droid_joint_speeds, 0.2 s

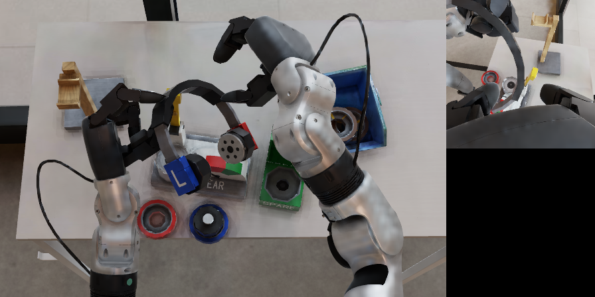R joints -78 -24 32 24 -10 54 33, 413 -12 267, -11 74 -67, 99 16 1, 46, tips -27 59 130, -28 114 127, -56 47 56. L joints -25 -1 2 -3 9 -1 15, 365 66 299, 44 -86 25, 63 50 60, 9, tips 9 70 123, 6 82 127, 44 34 51. Camera 39 1 1029, 34 -1 -94, -3 -100 0

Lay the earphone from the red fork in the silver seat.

[-0.01, 0.00, 0.00, 0.02, 0.00, -0.01, 0.00, 0.56, 0.000, 0.000, 0.000, 0.000, 0.000, 0.000, 0.000, 0.000, 0.000, 0.01, 0.00, 0.00, -0.01, 0.00, 0.00, 0.00, 1.00, 0.001, -0.005, 0.002, 0.000, 0.000, 0.000, 0.000, 0.000, 0.000]
